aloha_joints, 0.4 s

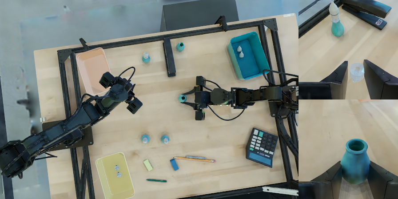R joints -8 116 32 56 1 0, 77 -30 25, 17 87 -47, 98 -19 0, 28. L joints 27 66 29 -7 -10 -8, 161 189 109, 46 -56 -69, -78 -62 -2, 19. Camera 34 131 1009, 6 -1 -100, -15 -99 0
[0.472, 1.155, 0.499, -0.121, -0.167, -0.136, 0.23, -0.147, 2.026, 0.566, 0.985, 0.012, -0.001, 0.36]

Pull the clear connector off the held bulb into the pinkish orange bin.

[0.673, 1.040, 0.518, -0.363, -0.110, -0.110, 0.07, -0.146, 2.007, 0.575, 0.958, 0.015, 0.002, 0.19]
